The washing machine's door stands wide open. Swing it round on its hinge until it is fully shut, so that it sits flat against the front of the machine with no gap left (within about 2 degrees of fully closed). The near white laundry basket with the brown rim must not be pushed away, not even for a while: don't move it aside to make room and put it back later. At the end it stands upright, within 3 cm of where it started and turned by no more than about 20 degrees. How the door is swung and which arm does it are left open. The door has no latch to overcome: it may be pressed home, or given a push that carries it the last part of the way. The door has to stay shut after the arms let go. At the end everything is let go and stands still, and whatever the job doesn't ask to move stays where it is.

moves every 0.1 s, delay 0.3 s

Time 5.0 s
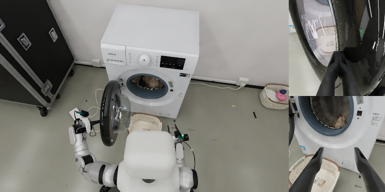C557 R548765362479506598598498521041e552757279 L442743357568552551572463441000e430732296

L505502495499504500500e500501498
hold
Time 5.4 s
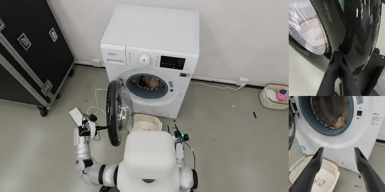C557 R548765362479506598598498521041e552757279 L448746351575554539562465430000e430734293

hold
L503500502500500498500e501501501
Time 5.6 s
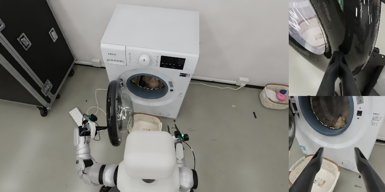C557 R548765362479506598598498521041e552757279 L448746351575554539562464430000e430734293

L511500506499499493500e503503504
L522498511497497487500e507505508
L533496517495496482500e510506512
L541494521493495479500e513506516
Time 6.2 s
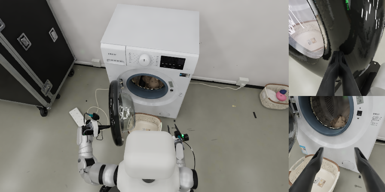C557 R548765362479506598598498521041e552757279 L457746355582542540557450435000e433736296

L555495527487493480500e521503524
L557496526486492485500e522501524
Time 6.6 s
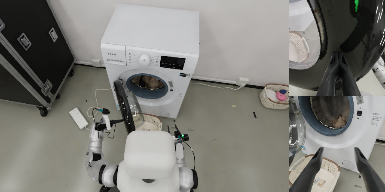C557 R548765362479506598598498521041e552757279 L476744364587525542545426450000e440738303

L553504514489493500500e524494521
L548505510491493504500e523493519
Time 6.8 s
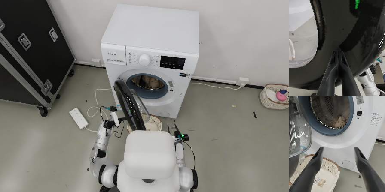C557 R548765362479506598598498521041e552757279 L488744369586521545540417462000e445738307

L541506507494493508500e521492516
L534506504496494509500e519491514
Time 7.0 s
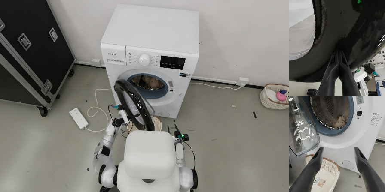C557 R548765362479506598598498521041e552757279 L503745373583526549541412476000e452736313

L526504502498496509500e515492510
L517503502500497507500e511494507
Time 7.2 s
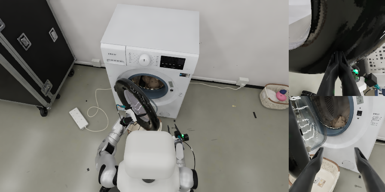C557 R548765362479506598598498521041e552757279 L512747374579533552548414483000e456735316

L509501501501498504500e506496504
L503500501e502499501
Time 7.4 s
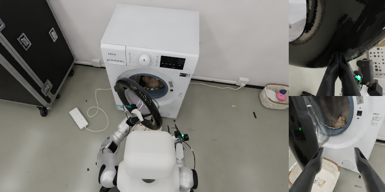C557 R548765362479506598598498521041e552757279 L516748374575538554552416486000e459734318

hold
hold
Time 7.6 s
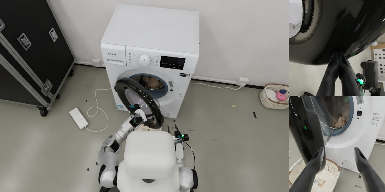C557 R548765362479506598598498521041e552757279 L520749374572542555557419487000e461733319

hold
hold
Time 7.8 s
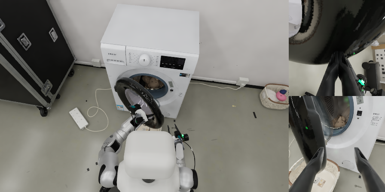C557 R548765362479506598598498521041e552757279 L520749374572542555557419487000e462732319

R483486501507501496460 L479486497502496500500
R465472501514502493460 L459473493505492500500
R458468503517502493473 L450471491506490501540
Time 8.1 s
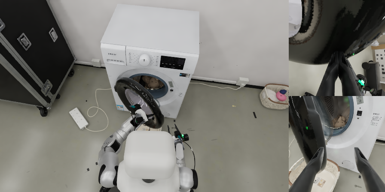C557 R548765362479506598598498521041e552757279 L520749374572542556557419487000e460733319

R460468505516502493493e494499511 L451472491505491501540
R460466509516501492500e498497519 L452471491505491500530
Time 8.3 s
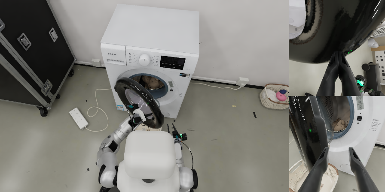C557 R544761363481500598598492519017e550757279 L514744374570540559557419487000e456732318

R460466511517501491500 L452471491506491500510
R461466514517502492500 L451471491506491501500
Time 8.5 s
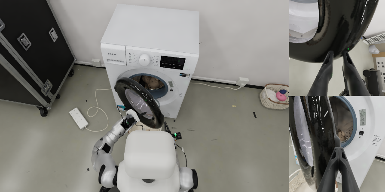C557 R533752364483486598597482514000e547757281 L501736372564537567559420487031e446732314

R478480509509501496500e498494520 L471484495503494501500e480488488
R478480510510500496500e500492524 L472484495503495500500
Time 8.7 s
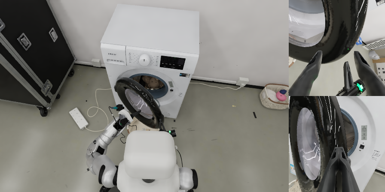C557 R525745367483475595596473510000e545756286 L491729370560533573559420488041e438729310

R470473517515502492500 L459474492505493500500
R464465521517502492500 L451471491505491501500
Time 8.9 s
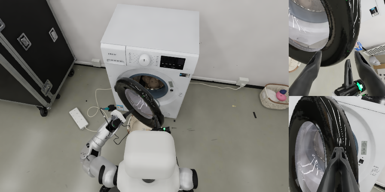C557 R519740369483469593595470507000e543754291 L484725369556532576560421489041e433727307

R479479512509500495500 L473485494502495501500
R494492503 L494497498
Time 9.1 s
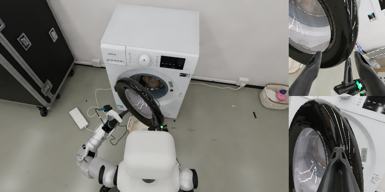C557 R513735373482460590593463502000e541751297 L475720368552528580560421489041e429723303

R500500500
hold
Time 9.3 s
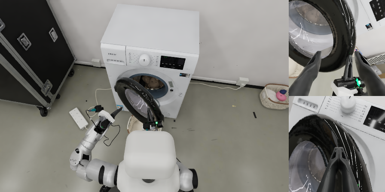C557 R508730376481454587591459499000e539748302 L468715367549527583561422490041e426721300

hold
hold
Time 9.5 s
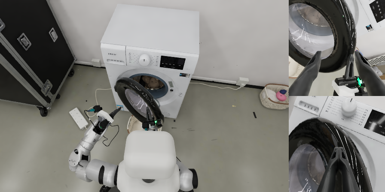C557 R508730376480454587591459499000e538748302 L468716367548527583561422490041e425720299

R495502500499499499500e499499501
R484507501496495495500e498497504
R470513501493491490500e497494508
R459521499490488484500e497491511
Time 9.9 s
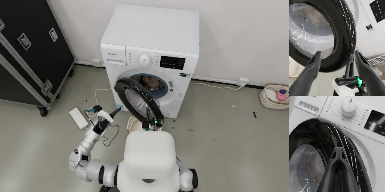C557 R507730376479455587591458500000e538748303 L469716367549527583561422490041e425720299

R455529498489487477500e496489513
R461537497489488470500e496487514
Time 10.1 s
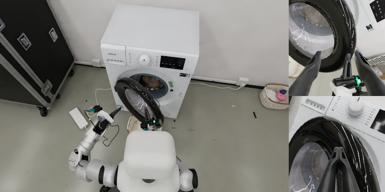C557 R501733377471462588587452508000e538747304 L469716367549527583561422490041e425720299

R471543498489490465500e497485514
R487547503491495460500e496484515
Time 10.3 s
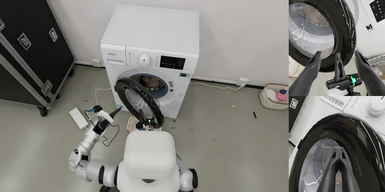C557 R494738376460472587580443518000e537745306 L469716367549527583561422490041e425720299

R506544509495500457500e496483514
R523535516499505457500e497483513
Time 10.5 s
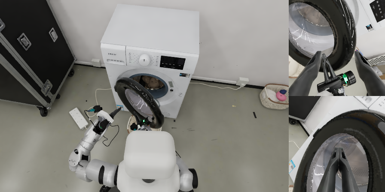C557 R485750376447497584557425534000e536741310 L469716367549527583561422490041e425720299

R537524524503509458500e497482512
R545509528506511461500e497483510
